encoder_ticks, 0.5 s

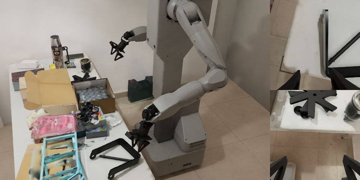R joints 44 -15 -17 126 -9 -45 9, 304 -386 211, 62 -6 -78, 4 -99 11, 89. L joints -16 50 8 -87 64 52 -14, 468 626 181, 39 12 -91, 29 -96 -1, 47. Torso joints -165. Base. Camera 852 1683 1334, -28 -78 -56, -94 33 0
2552,1879,1856,3476,1948,1535,2148,89,1864,2614,2135,1062,2779,2642,1885,47,-165,0,0,2048

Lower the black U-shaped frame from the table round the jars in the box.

2552,1879,1856,3476,1948,1535,2148,89,1864,2614,2135,1062,2779,2642,1885,46,-165,24,-7,2048
